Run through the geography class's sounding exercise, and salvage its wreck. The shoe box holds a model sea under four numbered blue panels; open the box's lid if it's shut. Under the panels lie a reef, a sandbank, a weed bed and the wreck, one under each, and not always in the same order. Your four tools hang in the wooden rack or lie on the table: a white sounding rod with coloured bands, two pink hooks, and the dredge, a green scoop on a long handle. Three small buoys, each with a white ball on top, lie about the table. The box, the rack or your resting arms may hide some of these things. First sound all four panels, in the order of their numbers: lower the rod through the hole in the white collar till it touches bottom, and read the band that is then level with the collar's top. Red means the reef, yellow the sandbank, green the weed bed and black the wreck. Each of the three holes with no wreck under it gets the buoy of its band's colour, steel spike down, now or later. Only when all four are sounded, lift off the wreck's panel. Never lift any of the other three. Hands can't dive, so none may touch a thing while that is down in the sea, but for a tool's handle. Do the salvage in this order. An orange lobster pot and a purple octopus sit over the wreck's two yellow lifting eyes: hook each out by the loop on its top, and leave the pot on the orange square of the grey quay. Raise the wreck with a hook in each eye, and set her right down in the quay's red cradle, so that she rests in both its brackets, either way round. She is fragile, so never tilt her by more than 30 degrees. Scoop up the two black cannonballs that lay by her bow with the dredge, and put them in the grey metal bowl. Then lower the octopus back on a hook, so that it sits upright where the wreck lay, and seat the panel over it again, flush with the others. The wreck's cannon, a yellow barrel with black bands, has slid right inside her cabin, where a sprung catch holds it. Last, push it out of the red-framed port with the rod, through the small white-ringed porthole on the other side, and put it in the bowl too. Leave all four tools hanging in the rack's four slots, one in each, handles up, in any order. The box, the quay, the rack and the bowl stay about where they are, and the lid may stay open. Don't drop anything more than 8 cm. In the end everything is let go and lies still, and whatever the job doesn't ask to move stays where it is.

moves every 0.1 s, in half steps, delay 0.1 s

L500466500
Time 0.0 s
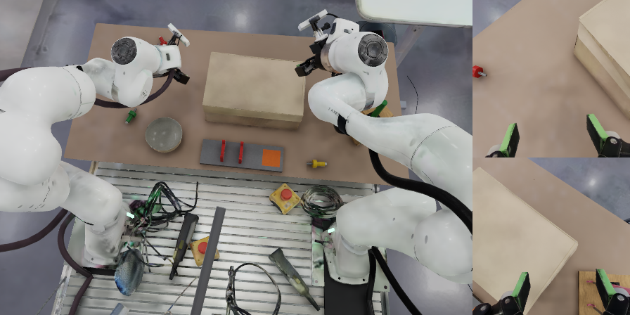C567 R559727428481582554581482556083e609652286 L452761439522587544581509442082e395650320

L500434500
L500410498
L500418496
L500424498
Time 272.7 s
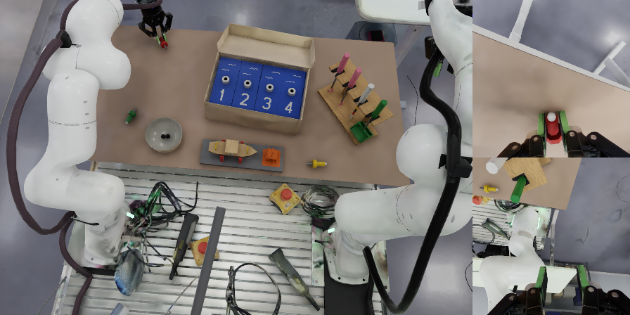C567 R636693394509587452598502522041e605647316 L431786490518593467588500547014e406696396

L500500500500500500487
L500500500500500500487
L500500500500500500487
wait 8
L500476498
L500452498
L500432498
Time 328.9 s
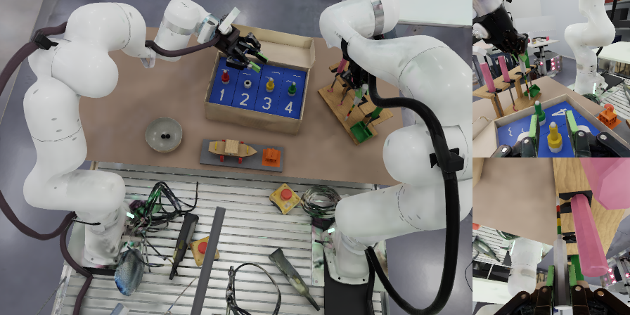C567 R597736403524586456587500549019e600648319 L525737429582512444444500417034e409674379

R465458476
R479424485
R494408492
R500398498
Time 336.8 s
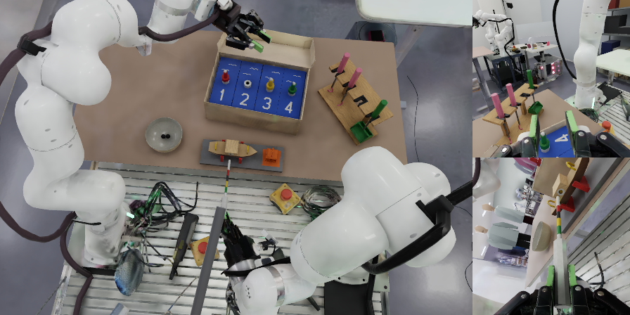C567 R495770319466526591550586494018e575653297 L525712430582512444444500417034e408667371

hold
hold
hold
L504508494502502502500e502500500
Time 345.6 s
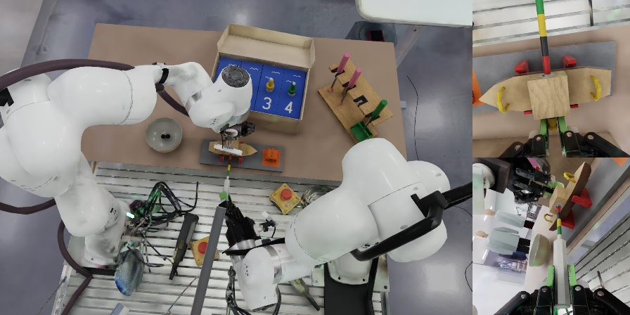C567 R496772334468523592550587495019e574653300 L502773383500600501400500510012e411652333

R503500512 L503502514
R503502512 L503502514
R501502512 L501502514
R498502492 L501496518
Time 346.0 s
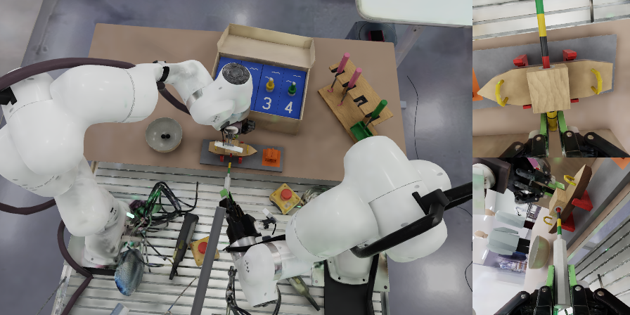C567 R497772337468523592550587495019e574653300 L503774386500600501400500510012e411652334

R497500472 L501492520
R496500454 L501476514
R495500452 L500462506
R496500458 L500454500
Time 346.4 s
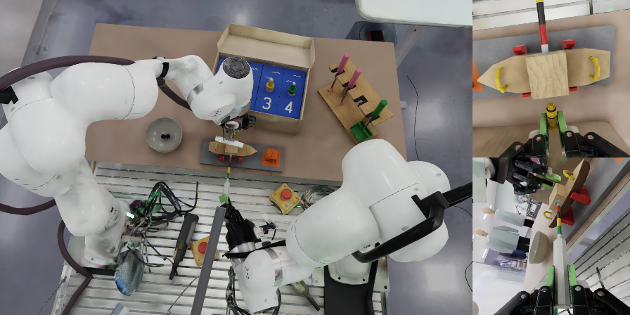C567 R496772330467524591550587495019e573654299 L503769389500600501400500510012e411652334

R496500464 L498462498
R499500472 L500474500
R499500484 L500486500
R499500488 L500486500
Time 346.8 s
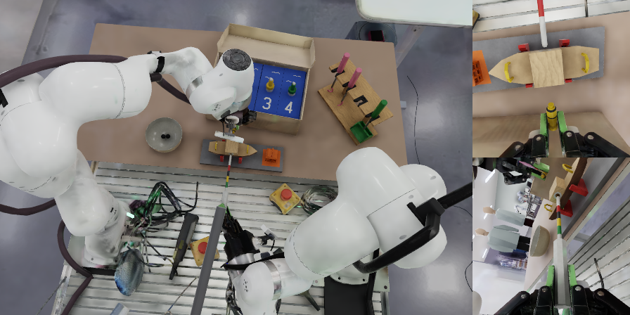C567 R495772324467524591550587495019e572655296 L503763389500600501400500510012e408651332

R499500486 L498488498
R499500482 L498484500
R501500482 L498484500
R499500484 L500484500
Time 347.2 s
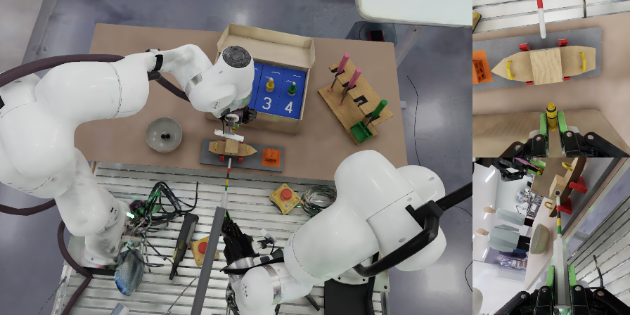C567 R495772321467524591550587495019e571655295 L503760389500600501400500510012e407651332

R499500484 L500486500
R499500490 L500490498
R502500496 L500496498
hold
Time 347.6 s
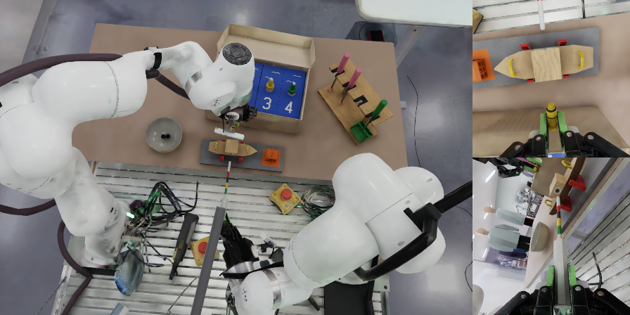C567 R495772319467524591550587495019e571655294 L503758389500600501400500510012e407651331

hold
hold
hold
hold
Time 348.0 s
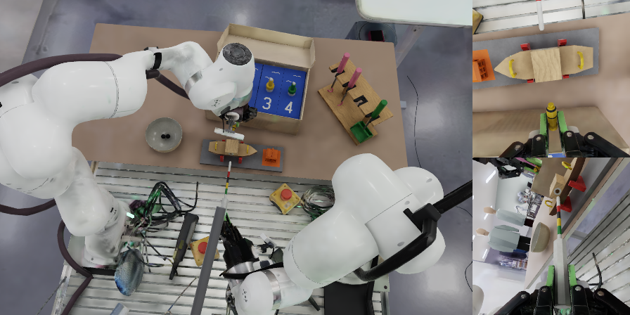C567 R495772319468524592550587495019e571656294 L503758388500600501400500510012e406651331

L480500505496496500490e492500498
L429506520490484501490e471496487
L363514529482470501490e442494469
L317520524478460499490e425496444
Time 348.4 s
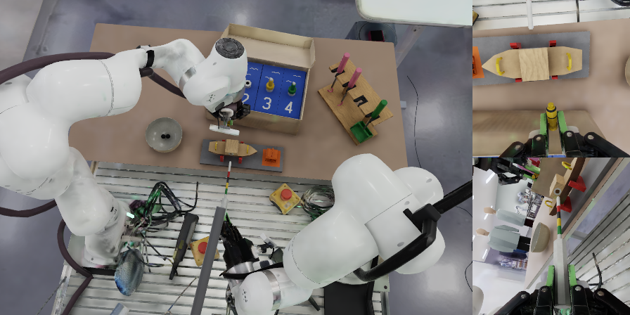C567 R495772319468523592550587495019e571656294 L489760392499600494400498498012e401651327

L308524498476454495490e428500422
L320528475476454493490e443506409
L348530460478458491490e463512408
L392526460484466493490e484512423
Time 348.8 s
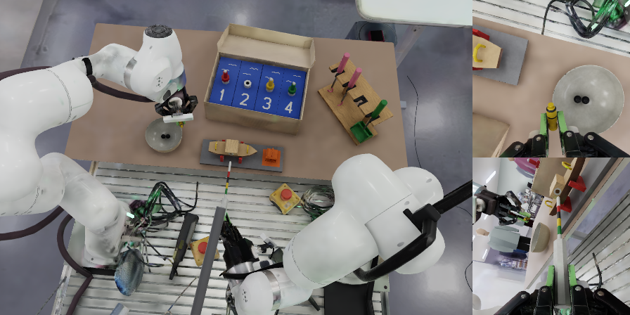C567 R495772319468523592550587495019e571656294 L452765389508597476407499464012e390651314

L441518473492478494490e495510450
L481508489498492498490e501504480
hold
hold
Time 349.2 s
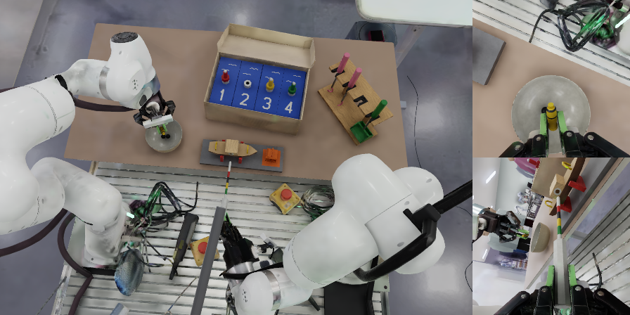C567 R495772319468523592550587495019e571656294 L444767385512596474410500456012e388653306

hold
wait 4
L500518506
L501538512
L501548516
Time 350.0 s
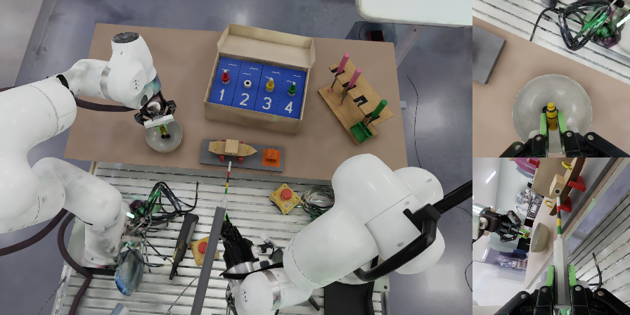C567 R495772319468523592550587495019e571656294 L444771387512596474410499456012e389652308

L501540514
L498524508
L498520504
L498520502
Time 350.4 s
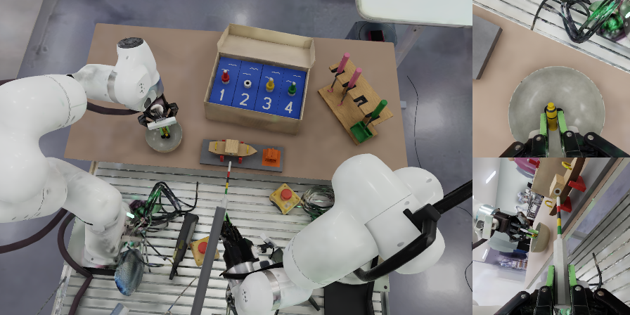C567 R495772319468523592550587495019e571656294 L445777389512596474410499456012e392651315

L500520502
L500514500
L500512500
L500512498
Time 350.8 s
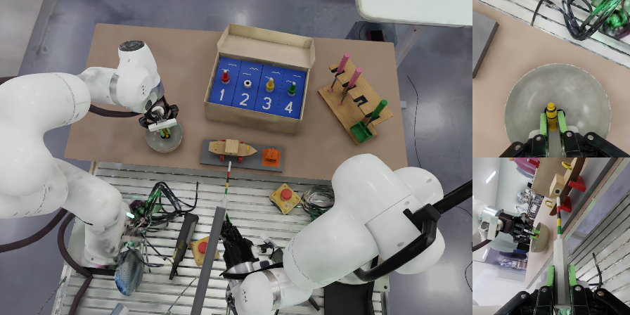C567 R495772319468523592550587495019e571656294 L444780389512596474410499456012e394651317

L500516500
L500514500
L500506500
hold
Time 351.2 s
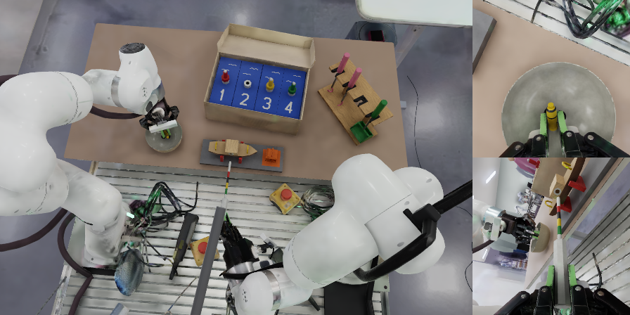C567 R495772319468523592550587495019e571656294 L445782389512596474410499456012e394650319

hold
hold
hold
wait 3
L498502498500500500514
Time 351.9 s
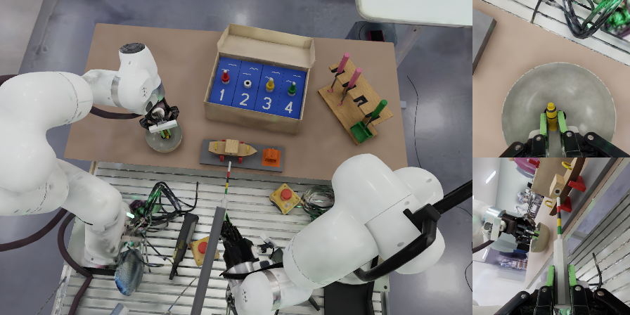C567 R495772319468523592550587495019e571656294 L445782389512596474410500456012e394651319

L498502498500500500512
L498502498500500500512
hold
hold
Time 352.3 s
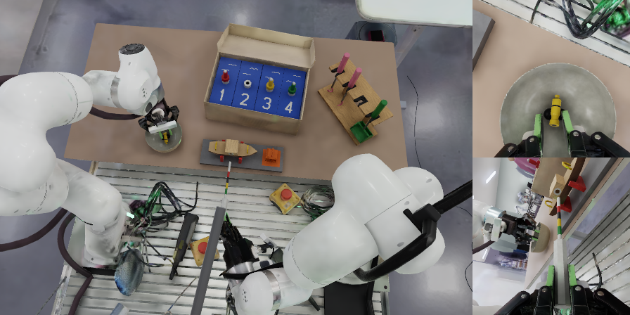C567 R495772319468523592550587495019e571656294 L444783389512596474410500456024e394651319

hold
hold
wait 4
L496476506
L495452512
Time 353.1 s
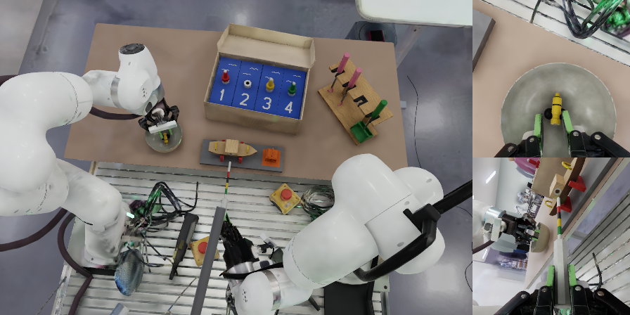C567 R495772319468523592550587495018e571656294 L444782389513596474410500456024e393651317

L491436517
L489440515
L489446517
L491442517
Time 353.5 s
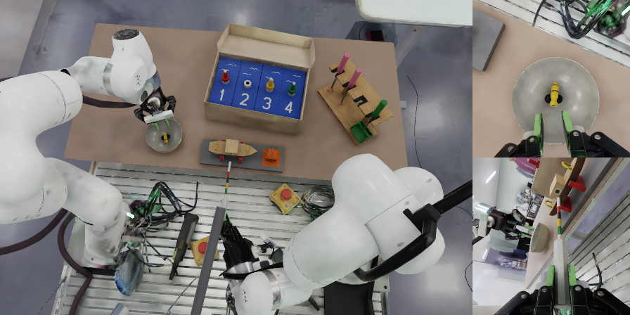C567 R495772319468523592550587495018e571656294 L443769393513596474410500456024e391651313

L494466508
L496490502
L498508498
L500504502
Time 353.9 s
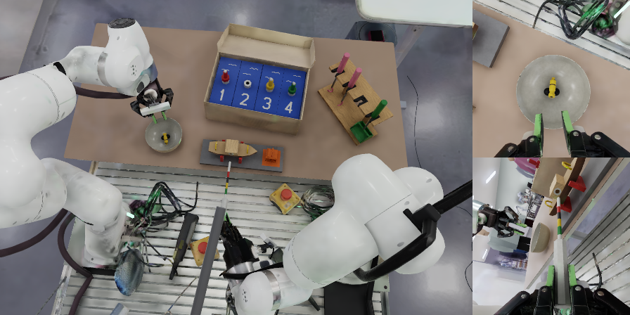C567 R495772319468523592550587495018e571656294 L442764394513596474410500456024e390652311

hold
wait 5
R500466500
R500430500
R502406500
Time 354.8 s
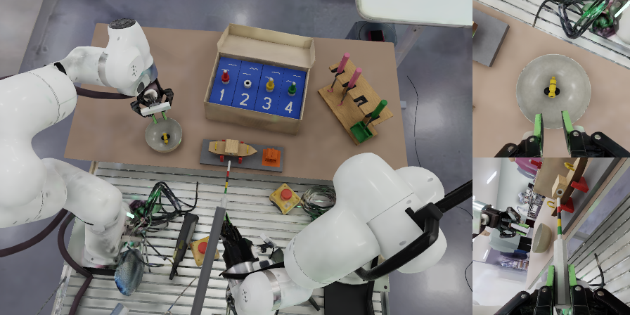C567 R494766319468523592549587495018e575654296 L442764394512596474410500456024e391652311

R506412502
R504454502
R502488500
R502508500
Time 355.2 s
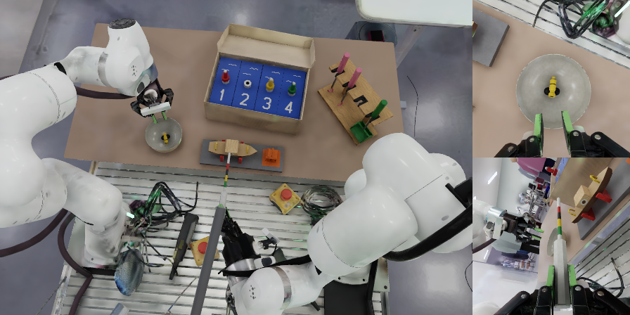C567 R495754319468523592550587495018e584650302 L442764394512596474410500456024e391652311

hold
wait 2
R500498504498502500490e502500502
R503498516496508504490e502500506
R508496534493516510490e500498508
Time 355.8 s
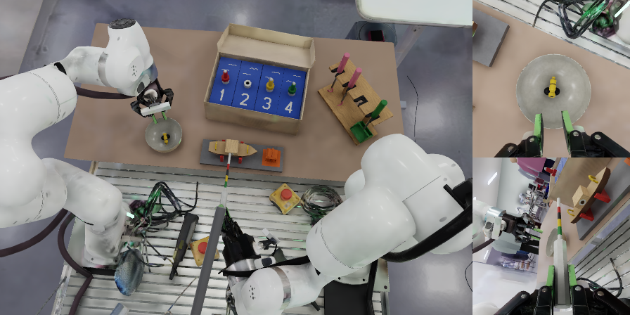C567 R495755320470524592548587493018e584650302 L442764394512596474410500456024e391652311

R513496551491526517490e499500510
R517494565489534523490e499500514
R522492577489542529490e497500516
R531492587488548533490e499498518
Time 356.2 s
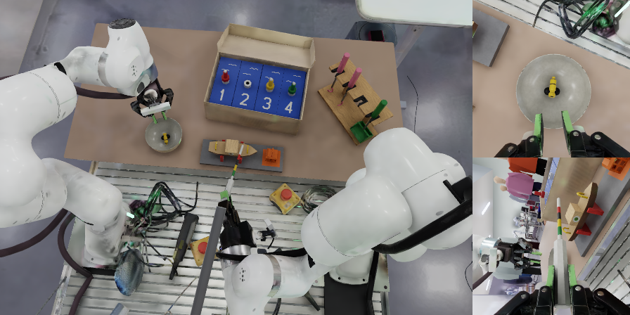C567 R500753336492528596525593475018e584650306 L442764394512596474410500456024e391652311

R541492594488556537490e503498522
R551490597490562541490e507498522
R559490599494566544490e505498520
R567490597499572548490e509498520
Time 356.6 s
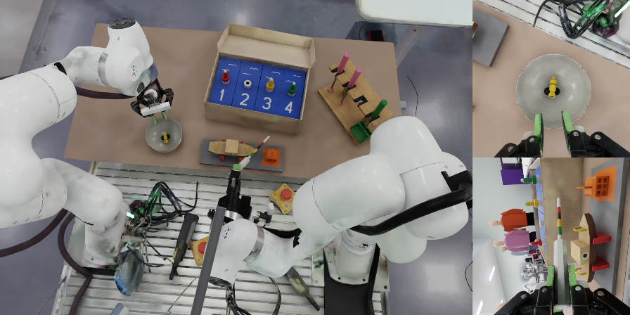C567 R511751357526537589480592468018e585649311 L442764394512596474410500456024e391652311

R575488594501576550490e513498519
R583488588505580550490e513498519
R588488581511584550490e515498517
R594486575514590547490e515498515
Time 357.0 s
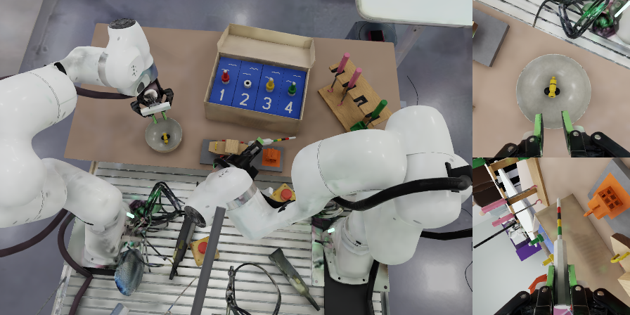C567 R527749374555547569439579494018e588649315 L442764394512596474410500456024e391652311

R594486567518592545490e515498513
R595484559522592541490e519498511
R595484549526594539490e520498509
R590484541528594535490e520498507
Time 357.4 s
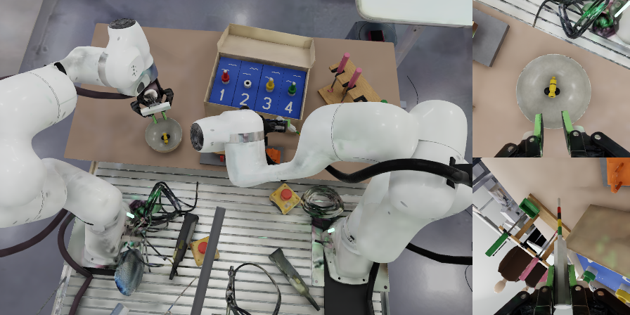C567 R548746387573560532434553553018e592648317 L442764394512596474410500456024e391652311

R588480535528594531490e520498503
R586480530529594526490e518498501
R579478526529594523490e518498499
R573476522527592517490e514498497
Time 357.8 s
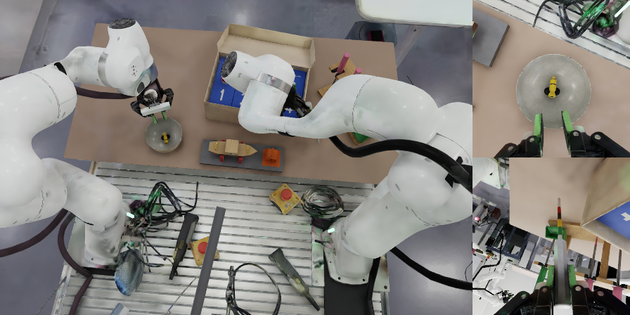C567 R567741394569572495480525595018e596648318 L442764394512596474410500456024e391652311

R567476519525588515490e512500497
R563476517523584511490e512498493
R559474511522578509490e513498489
R553474511518572507490e510500491
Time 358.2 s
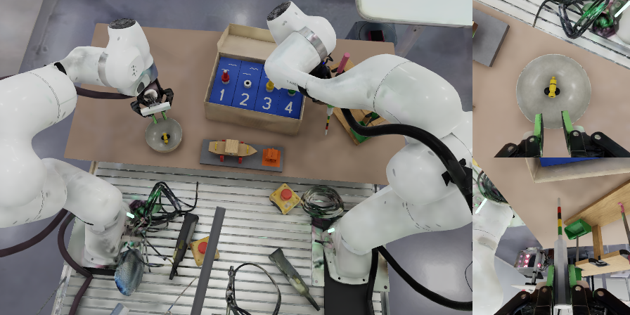C567 R581736398550581470540509591018e599648317 L442764394512596474410500456024e391652311

R547476510516566505490e508500492
R542476508514560503490e506500494
R536480508512552503490e504500494
R528480507508544504490e504500494
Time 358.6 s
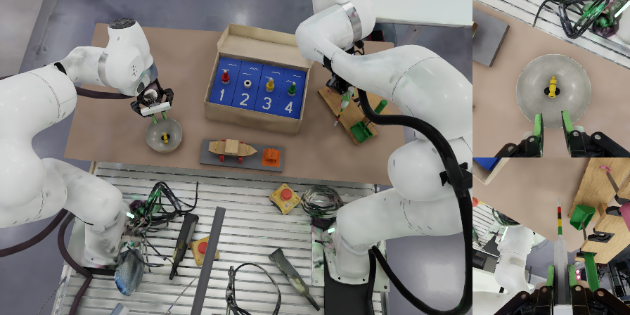C567 R591731400530587461578501562018e601647315 L442764394512596474410500456024e391652311

R522484505506536502490e502500498
R516490505504524500490e500500500
R508496502502514500490e500500500
Re500500500
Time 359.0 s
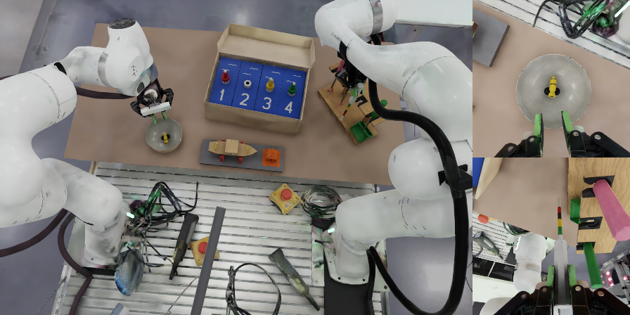C567 R594729401524588459587500550018e601647315 L442764394512596474410500456024e391652311

hold
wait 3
R498510500
R498520500
R498526500
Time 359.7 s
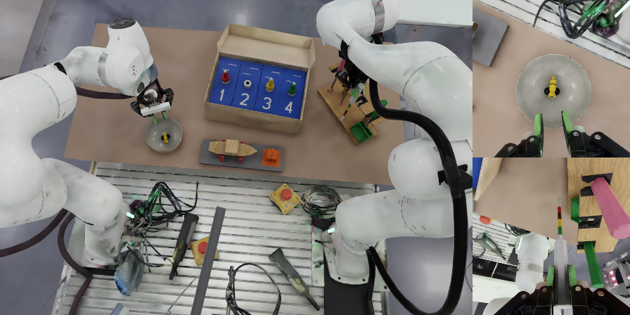C567 R594730400523588458587500549018e601647315 L442764394512596474410500456024e391652311

R500522502
R500516502
R500516502
R500520502
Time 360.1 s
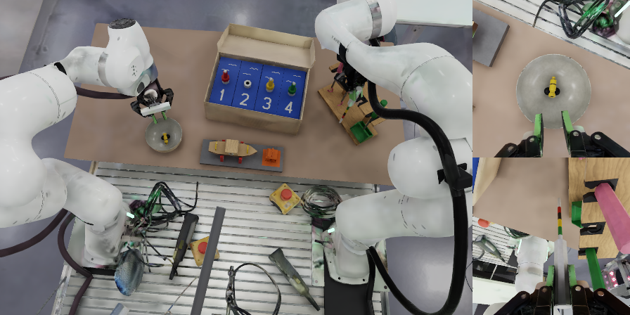C567 R594734400523588458587500549018e601647315 L442764394512596474410500456024e391652311

R498520502
R500512502
R500504502
hold
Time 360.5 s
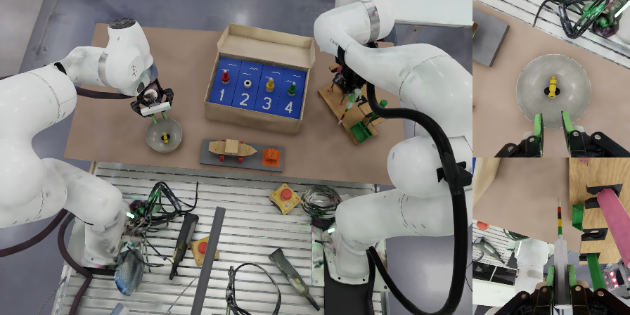C567 R594736400523588458587500549018e601647316 L442764394512596474410500456024e391652311

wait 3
R512504507500500502490
R525506515
R533506520502498502490
R529504519
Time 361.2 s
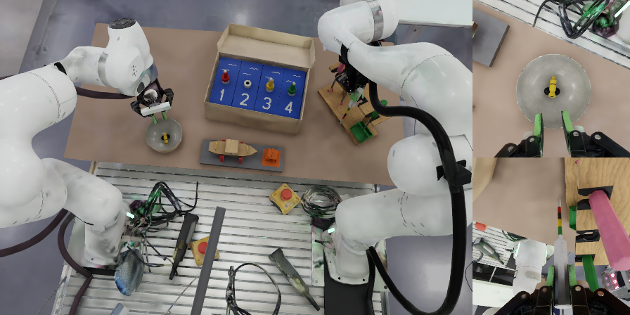C567 R598737403522589459587501549018e601647317 L442764394512596474410500456024e391652311

R523502513
R523502513
R521502515
R521500513
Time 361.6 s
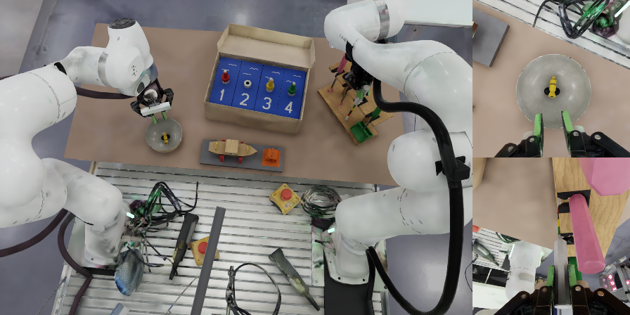C567 R602737405522589460587501550018e601648318 L442764394512596474410500456024e391652311

R512500507
R512500507
R513502509
R517502511
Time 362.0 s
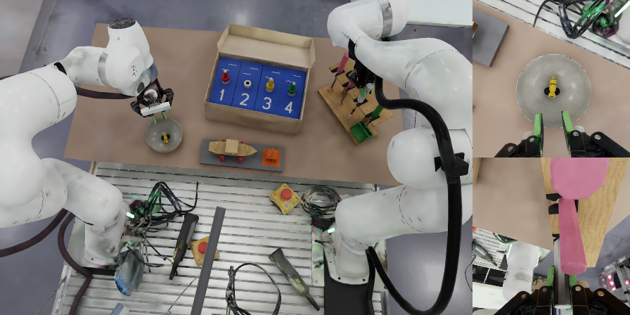C567 R605737407522589460587501550018e601648319 L442764394512596474410500456024e391652311

R512502507
R504504504
R502508502
R502512502
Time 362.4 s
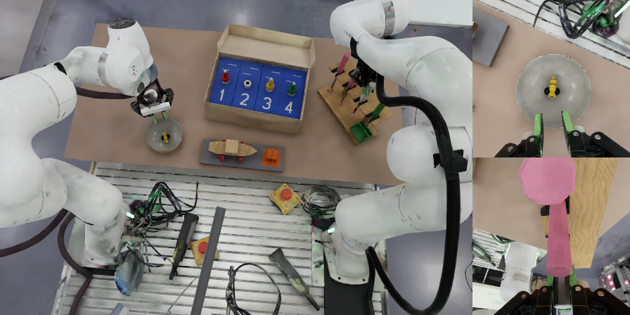C567 R606738408522589459587501550018e601648320 L442764394512596474410500456024e391652311

R502512500
R502506500
hold
hold
